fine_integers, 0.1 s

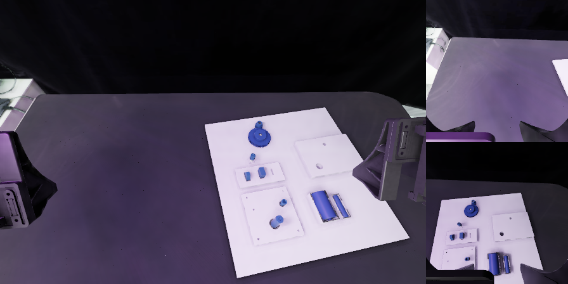R 329 -269 200, 72 0 -69, 0 -100 0, 74. L 332 255 214, 74 2 -68, 1 -100 -2, 73. Camera 215 6 491, 55 -5 -84, -8 -100 1
32859,-26916,20024,-28876,17,-12294,7400,33230,25549,21367,-28544,-14,-12534,7329

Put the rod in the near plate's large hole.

33429,-27050,20182,-28786,9,-12533,7396,33230,25569,21367,-28534,-18,-12529,7392
